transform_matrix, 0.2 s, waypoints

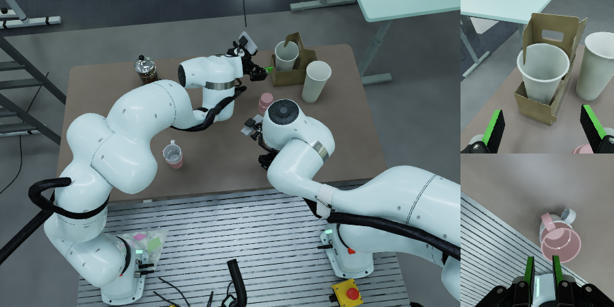R 216 -160 147, 6 -6 -100, 69 -72 9, 25. L 591 -168 176, 41 -81 -41, -89 -46 1, 89. Camera -171 10 1131, 40 -2 -92, -10 -99 -2
right matrix: 0.723 0.688 0.062 0.216 0.690 -0.721 -0.064 -0.160 0.001 0.089 -0.996 0.147; gripper: 0.025
left matrix: 0.192 -0.890 0.414 0.591 -0.360 -0.456 -0.814 -0.168 0.913 0.007 -0.409 0.176; gripper: 0.089

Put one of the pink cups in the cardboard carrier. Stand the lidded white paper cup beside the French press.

right matrix: 0.723 0.688 0.060 0.217 0.691 -0.720 -0.065 -0.160 -0.002 0.089 -0.996 0.138; gripper: 0.026
left matrix: 0.179 -0.890 0.420 0.594 -0.340 -0.456 -0.822 -0.177 0.923 0.004 -0.385 0.169
